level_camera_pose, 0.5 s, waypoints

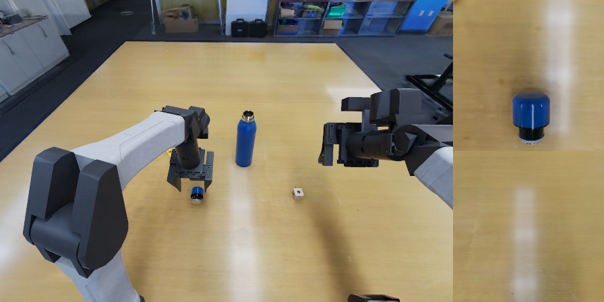R 293 405 345, -1 71 71, 100 2 0, 74. L -99 513 327, -1 99 14, 100 1 -1, 73. Camera 617, 0 73 69, 100 -1 0
R573601336499571571600502500074 L475628332499599514600501499073

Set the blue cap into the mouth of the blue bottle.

L476640338500599515600500499073
